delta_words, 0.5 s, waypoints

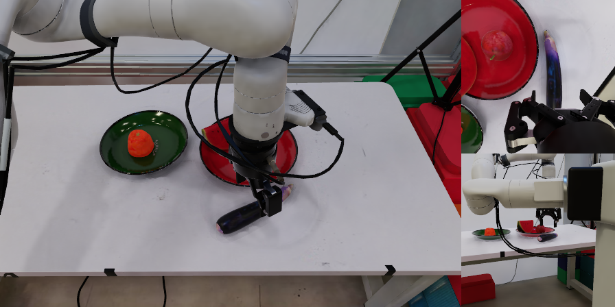R 36 550 350, 2 100 0, 48 0 -88, 88. Camera 627, -1 76 65, 100 2 0

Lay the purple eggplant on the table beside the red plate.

R up 6 tipaway 0 open 1
